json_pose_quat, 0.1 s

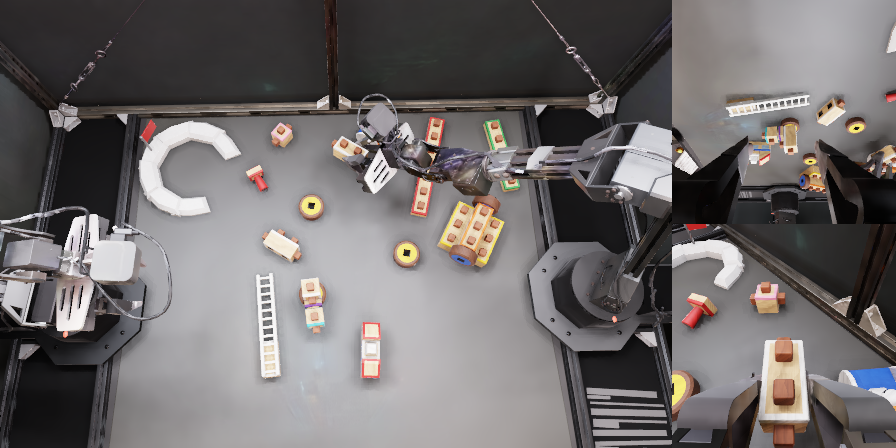R 287 -35 58, 45 71 -54, 81 -58 -8, 31. L -1 291 236, 0 -43 -90, 100 -1 0, 51. Camera -146 0 925, 31 0 -95, -3 -100 -1
{"right": {"position": [0.287, -0.035, 0.058], "rotation": [0.250, -0.790, -0.384, -0.407], "gripper": 0.031}, "left": {"position": [-0.001, 0.291, 0.236], "rotation": [0.155, 0.692, 0.688, -0.154], "gripper": 0.051}}

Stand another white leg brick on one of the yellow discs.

{"right": {"position": [0.313, -0.052, 0.104], "rotation": [0.258, -0.826, -0.298, -0.402], "gripper": 0.000}, "left": {"position": [-0.002, 0.287, 0.234], "rotation": [0.153, 0.696, 0.685, -0.153]}}
